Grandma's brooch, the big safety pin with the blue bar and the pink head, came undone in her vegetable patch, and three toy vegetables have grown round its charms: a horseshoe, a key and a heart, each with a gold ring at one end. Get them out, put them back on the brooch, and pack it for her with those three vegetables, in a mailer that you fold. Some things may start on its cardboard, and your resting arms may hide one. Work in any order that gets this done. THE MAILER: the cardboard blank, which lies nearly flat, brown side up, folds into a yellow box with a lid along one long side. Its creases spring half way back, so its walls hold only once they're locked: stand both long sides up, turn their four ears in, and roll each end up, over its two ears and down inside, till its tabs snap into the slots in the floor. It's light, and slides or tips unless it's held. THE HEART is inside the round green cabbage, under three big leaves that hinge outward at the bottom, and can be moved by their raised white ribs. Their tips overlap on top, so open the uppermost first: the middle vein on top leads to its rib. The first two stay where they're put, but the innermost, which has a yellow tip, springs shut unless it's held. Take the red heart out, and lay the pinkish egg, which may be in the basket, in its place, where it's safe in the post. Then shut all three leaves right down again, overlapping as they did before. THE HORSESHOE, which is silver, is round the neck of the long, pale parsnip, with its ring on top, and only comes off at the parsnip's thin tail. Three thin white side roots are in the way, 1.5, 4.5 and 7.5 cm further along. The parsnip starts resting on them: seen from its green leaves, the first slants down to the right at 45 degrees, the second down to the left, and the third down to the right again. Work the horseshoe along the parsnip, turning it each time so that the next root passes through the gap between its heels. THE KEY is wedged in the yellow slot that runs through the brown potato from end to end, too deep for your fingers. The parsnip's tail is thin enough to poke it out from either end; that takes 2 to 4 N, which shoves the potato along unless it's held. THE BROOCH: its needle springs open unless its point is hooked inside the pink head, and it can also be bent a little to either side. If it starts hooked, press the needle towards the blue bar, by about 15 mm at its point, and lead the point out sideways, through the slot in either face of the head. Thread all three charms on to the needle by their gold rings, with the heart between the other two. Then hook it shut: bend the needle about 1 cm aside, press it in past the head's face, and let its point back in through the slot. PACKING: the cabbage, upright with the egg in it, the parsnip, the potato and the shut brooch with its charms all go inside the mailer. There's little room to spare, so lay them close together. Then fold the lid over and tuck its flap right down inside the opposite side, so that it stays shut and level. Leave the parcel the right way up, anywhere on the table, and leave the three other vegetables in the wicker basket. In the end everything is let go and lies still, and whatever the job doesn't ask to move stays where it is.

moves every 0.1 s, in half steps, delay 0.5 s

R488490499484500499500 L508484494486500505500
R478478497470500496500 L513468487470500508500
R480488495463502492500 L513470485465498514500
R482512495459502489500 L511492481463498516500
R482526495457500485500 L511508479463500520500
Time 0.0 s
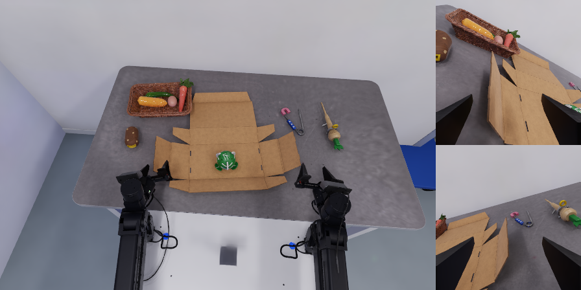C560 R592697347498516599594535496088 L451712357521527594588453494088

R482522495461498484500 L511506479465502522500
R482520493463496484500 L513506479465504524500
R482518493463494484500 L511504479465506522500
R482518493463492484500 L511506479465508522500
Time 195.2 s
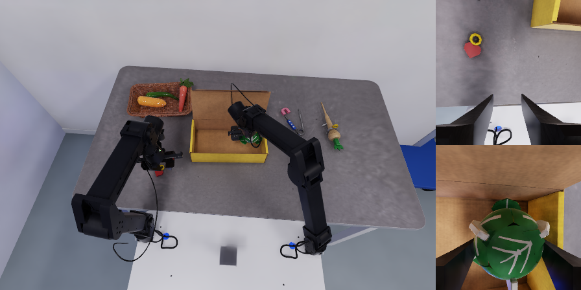C560 R542725396524592530597477494078 L461710345520598499598480502035

R498528500
R498526498
R496520498
R496514498
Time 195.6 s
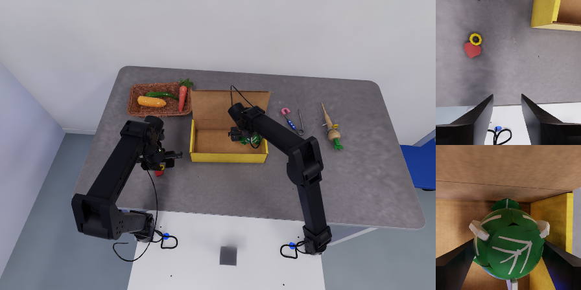C560 R542728397524592530597477494078 L461710345520598499598480502035

R496510498
R496510498
R498510498
R498508496
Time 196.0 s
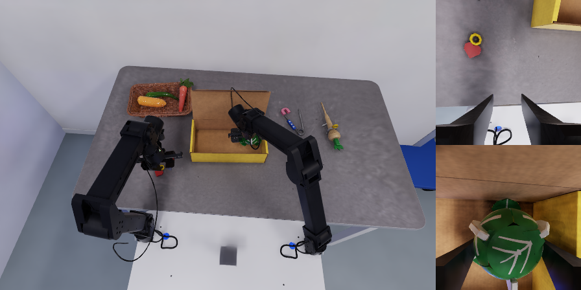C560 R542731397523592530597477494078 L461710345520598499598480502035

R496508496
R496508498
R496508496
R496508496
R496508496
R496510496
R496508496
R498508498
R498508498
R498508498498498500514 L514498497504516496500
R498508498498498500510 L530496496506530494500
R495478488498498500508 L538496496507540492500
R495450476 L536496496509540489500
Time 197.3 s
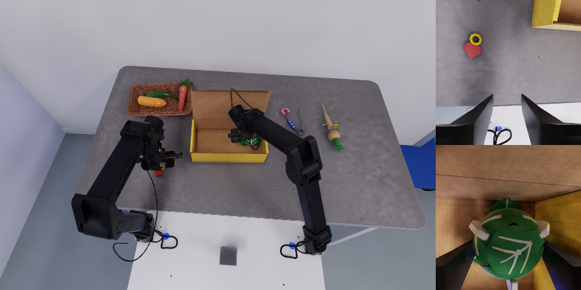C560 R542732397523593530597477494078 L461710345520598499598480502035

R495454478 L524498499508528494500
R493456476 L520498499506524494500
R494452470494500498500 L520498497506524496500
R492434466 L524498497506526494500
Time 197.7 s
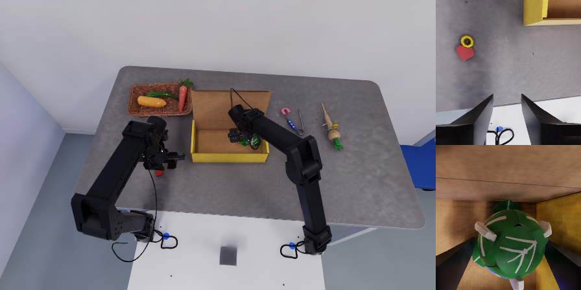C560 R542731397523592530597478494086 L464709344522598499597478490035

R494454474 L518498499506520496500
R525474476 L522496499508524494500
R553480475496498502500 L528496498509530491500
R549480481 L524496499507526492500
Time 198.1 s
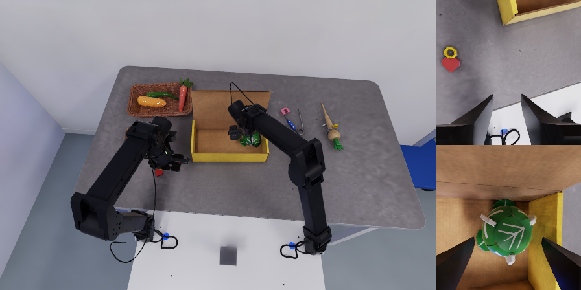C560 R541721395523592531597477495087 L469709343526596499593474472035

R548496491500496506492 L522496499508524494500
R552518491498492506492 L522496499508524494500
R568520494499494508494 L526496498510526493500
R544510497500494508500 L518498499506520496500
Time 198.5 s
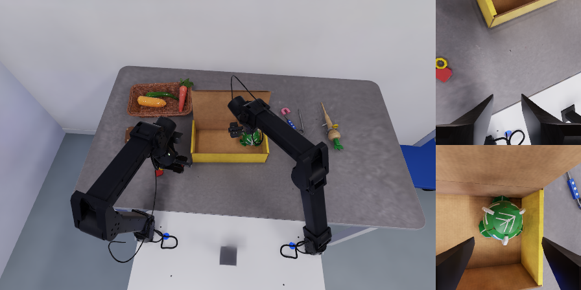C560 R543711391523592531597477495087 L474708343529596498587473458035

R540512498500494508494 L520498499506520494500
R550516495500494508494 L522496499508522494500
R568516496502494508500 L526496498509526491500
R544510497502494508500 L518498499508520494500
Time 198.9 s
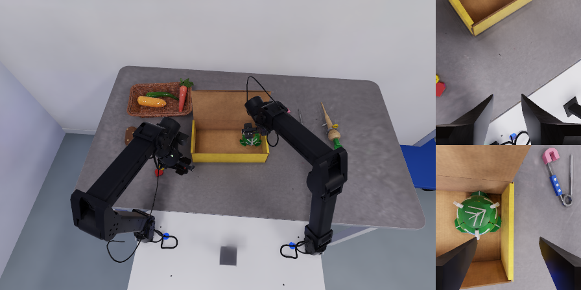C560 R556710389522592533598479495080 L478708342533595498578472445035

R538510498500494508494 L520498499508520494500
R548514495501494510494 L522498497508522494500
R568516494503496510500 L526496496510526493500
R542512497502494508500 L520498499508520494500
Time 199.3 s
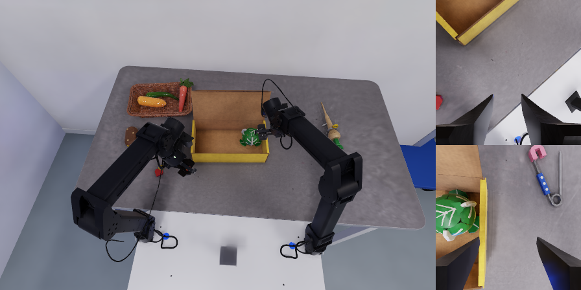C560 R570712389519592535598482495073 L482707341536593497568472432035

R538510500502494508493 L520498499508520494500
R548514497503494510493 L522498499508522494500
R566514496503496512500 L526496496509526491500
R540510498503494510500 L520496499508518494500
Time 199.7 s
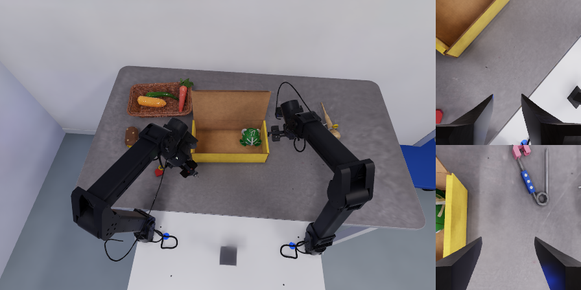C560 R579713388516592537599485495068 L485707341538592497560473424035

R536510498503492510494 L520496499508518494500
R546512497503492510494 L524496499510522493500
R564514496505496510500 L528496496511526491500
R538510500505494510500 L520496499510520493500
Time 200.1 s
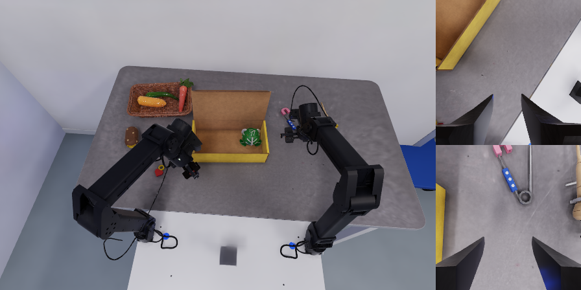C560 R591714388514591539599487495061 L489706340540591497549475416035

R536510500505492510494 L520496499510518493500
R546510499505492512494 L524496497510522493500
R564516496503494512500 L528496496511524491500
R538514500503492510500 L520498499508518494500
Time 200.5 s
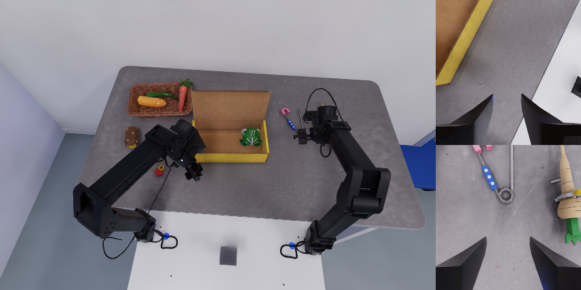C560 R603716387511591541599491494056 L492706340543590496537479410035

R536512502505490510500 L520498499508518494500
R546510503507490510500 L522498497510522493500
R556512501505492510500 L526494496511524491500
R538510502504492508500 L522496497509518491500
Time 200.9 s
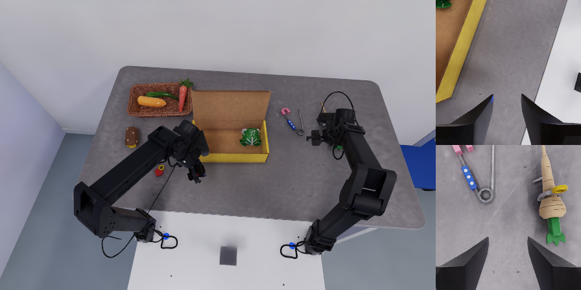C560 R615717387508590544600494494050 L496705339545589497525484405035

R522516507504490508500 L518496497508516494500
R517520511504490508500 L516498497508516494500
R513520513504490508500 L516498497506514494500
R509516511504492508500 L514498497504512496500
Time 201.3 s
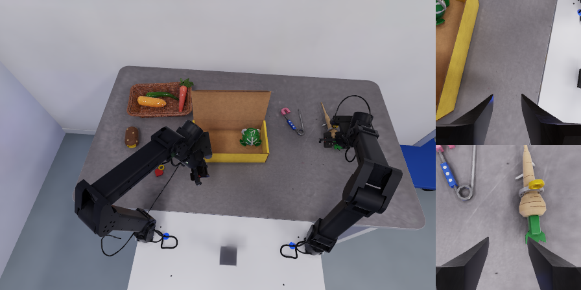C560 R626719386505589545600497495050 L500705339548588496513488402035

R505512510502492506500 L512500497504510496500
R502512508502492506500 L510498497504508496500
R500512508502492508500 L510498497504508496500
R500514506502494508500 L508500496502508496500
